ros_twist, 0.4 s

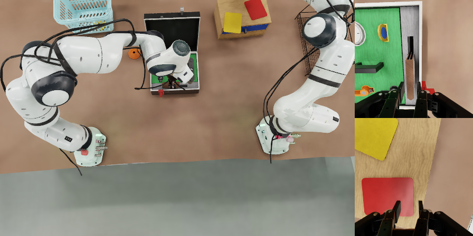R 750 -476 177, -4 -1 -100, 97 24 -4, 37. L 262 37 142, 1 16 -99, -100 3 0, 28. Camera -156 16 1217, 20 0 -98, -6 -100 -1

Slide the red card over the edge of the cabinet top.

right_twist: {linear: {x: 0.000, y: 0.000, z: -0.003}, angular: {x: 0.00, y: 0.00, z: 0.00}}
right_gripper: {position: 0.036}
left_twist: {linear: {x: 0.000, y: 0.000, z: 0.000}, angular: {x: 0.00, y: 0.00, z: 0.00}}
left_gripper: {position: 0.029}
